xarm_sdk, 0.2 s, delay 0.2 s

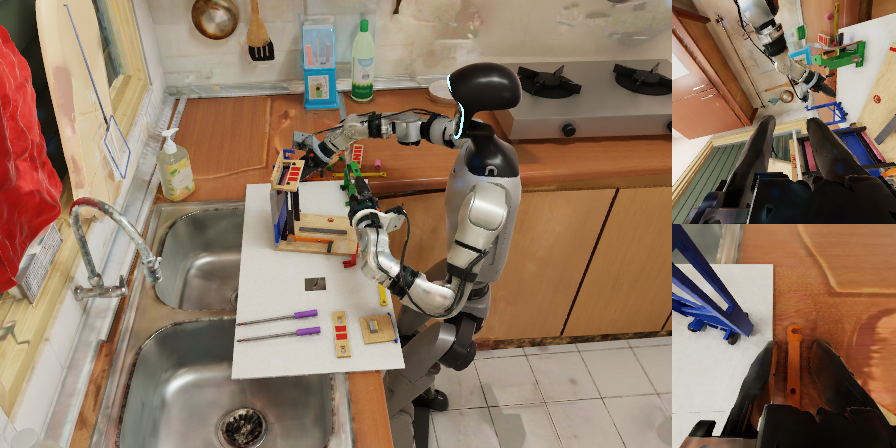R 457 -233 17, 70 12 -71, 16 -99 0, 34. L 262 15 165, 34 -94 2, 27 8 -96, 34. Camera 143 1033 919, 12 -76 -64, -99 -16 0
right.set_servo_cartesian([456.6, -233.0, 16.6, -179.7, -45.1, 9.0])
right.set_gripper_position(398)
left.set_servo_cartesian([261.9, 15.0, 164.9, -88.7, 16.0, -159.6])
left.set_gripper_position(397)

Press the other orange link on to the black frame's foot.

right.set_servo_cartesian([460.1, -232.8, 13.3, -180.2, -45.0, 9.4])
right.set_gripper_position(408)
left.set_servo_cartesian([262.0, 15.1, 165.0, -88.8, 15.9, -159.6])
left.set_gripper_position(403)
